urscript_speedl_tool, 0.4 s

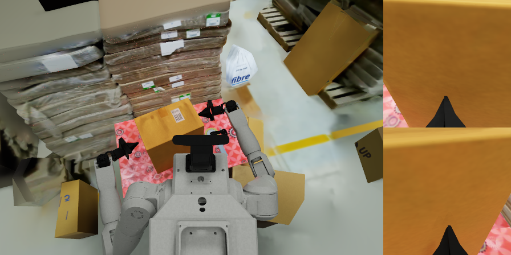R 29 1120 748, -96 25 -10, -11 0 99, 0. L -348 1122 546, 74 25 62, 64 0 -76, 0. Camera 1452, -2 86 50, 100 2 0

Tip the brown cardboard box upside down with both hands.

speedl(in_tool([-0.100, -0.092, -0.025, 0.00, 0.00, 0.00]), a=5) # right
rq_move(255) # right
speedl(in_tool([-0.087, 0.097, -0.009, 0.00, 0.01, 0.01]), a=5) # left
rq_move(255) # left
